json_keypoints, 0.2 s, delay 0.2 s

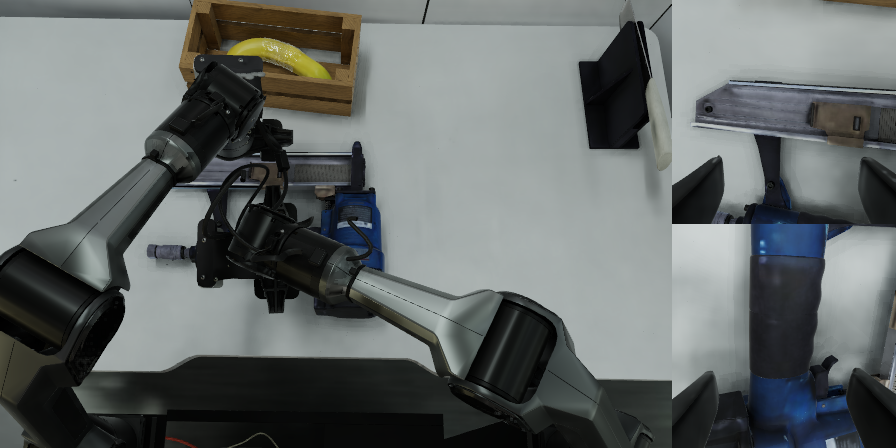R 250 91 105, 21 1 -98, 98 6 21, 71. L 383 159 146, 19 13 -97, 6 -99 -12, 76. Camera 35 17 920, 30 0 -95, 2 -100 1
{"right": {"points": [225.4, 90.6, 222.1, 206.0, 88.5, 95.3, 294.7, 94.2, 114.2]}, "left": {"points": [359.3, 142.9, 262.6, 385.4, 111.0, 140.2, 380.0, 206.0, 151.8]}}

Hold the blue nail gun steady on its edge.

{"right": {"points": [231.0, 101.1, 204.1, 210.6, 96.9, 77.5, 299.8, 99.6, 95.8]}, "left": {"points": [359.3, 142.9, 262.8, 385.4, 111.0, 140.3, 380.0, 206.0, 152.0]}}
